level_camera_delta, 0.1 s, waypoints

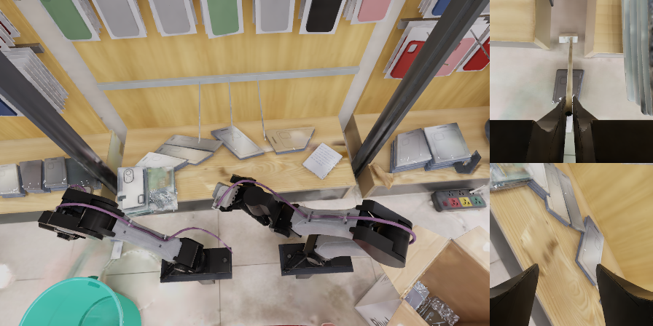R -66 860 389, -70 29 65, 41 -58 70, 59. L -575 1066 360, -8 72 69, 99 -1 12, 5. Camera 1282, -2 88 48, 100 2 0

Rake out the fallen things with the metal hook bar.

R500501500500500500501 L512535464490497497495
